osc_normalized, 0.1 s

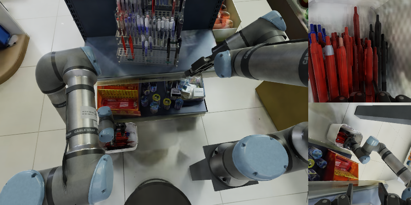R 352 -218 659, -4 75 -66, -35 61 71, 43. L 261 208 60, -37 2 -93, -93 5 37, 13. Camera -21 -15 1250, 41 -6 -91, -15 -99 0

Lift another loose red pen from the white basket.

[0.000, 0.000, 0.000, 0.000, 0.000, 0.000, 0.00, -0.008, 0.001, 0.000, 0.000, 0.000, 0.000, 1.00]
